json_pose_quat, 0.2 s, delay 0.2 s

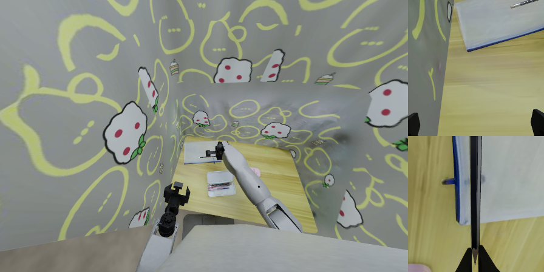R 541 -71 109, 18 0 -98, 98 5 18, 5. L 309 194 193, 80 -6 -59, -18 -97 -15, 89. Base. Camera 160 62 910, 58 -2 -81, -2 -100 1
{"right": {"position": [0.541, -0.071, 0.109], "rotation": [0.068, 0.686, 0.722, 0.062], "gripper": 0.005}, "left": {"position": [0.309, 0.194, 0.193], "rotation": [0.028, -0.884, 0.116, -0.451], "gripper": 0.089}, "base": [0.000, 0.000, 0.000]}

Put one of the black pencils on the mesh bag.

{"right": {"position": [0.607, -0.053, 0.068], "rotation": [0.081, 0.681, 0.724, 0.068], "gripper": 0.000}, "left": {"rotation": [0.028, -0.884, 0.115, -0.452]}}
